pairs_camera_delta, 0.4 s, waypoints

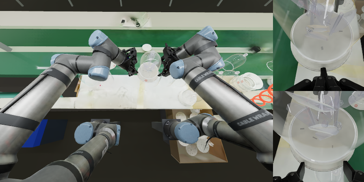R 155 -145 603, -52 33 79, -8 -94 34, 76. L -2 -134 590, 51 24 82, 9 94 -34, 0. Camera 755, 1 -33 -94

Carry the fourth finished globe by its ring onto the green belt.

R: position x=-11 y=-32 z=+13 rotation rx=+0.2 ry=-0.8 rz=-0.1 grip=-1 | L: position x=-4 y=-33 z=+14 rotation rx=+0.2 ry=+0.7 rz=+0.0 grip=-1
